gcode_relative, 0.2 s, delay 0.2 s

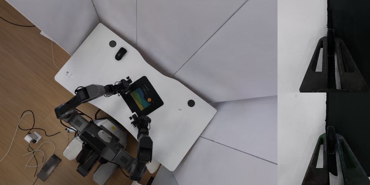R 293 -85 22, 20 58 -79, 95 -32 0, 9. L 456 102 25, 56 -20 -81, -32 -95 1, 8. Camera 345 -74 1369, 8 6 -99, 63 -78 0

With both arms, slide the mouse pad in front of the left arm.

T1 G91 G1 X-7.0 Y23.3 Z5.6 A0.1 B-0.1 C2.4 S0.0
T2 G91 G1 X-12.0 Y28.3 Z7.1 A0.0 B-0.3 C2.0 S0.0
